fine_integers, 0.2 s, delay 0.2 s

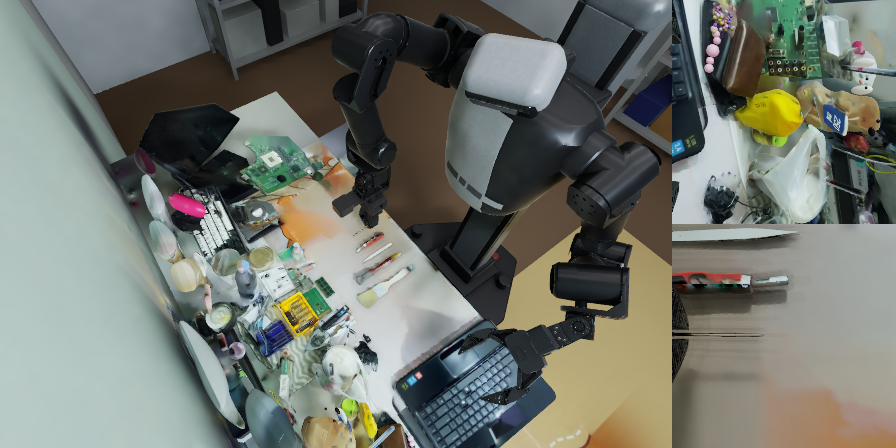R 256 -172 40, 1 0 -100, 3 -100 0, 6. L 380 337 194, 78 -22 -58, -27 -96 0, 92. Camera 701 301 1085, -30 -43 -85, -82 57 0
25589,-17200,4005,-31407,-433,-110,553,38033,33701,19392,26612,-3696,13703,9234

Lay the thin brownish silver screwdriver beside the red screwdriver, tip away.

25424,-17218,2534,-31433,-464,-82,0,38033,33702,19392,26612,-3696,13703,9240
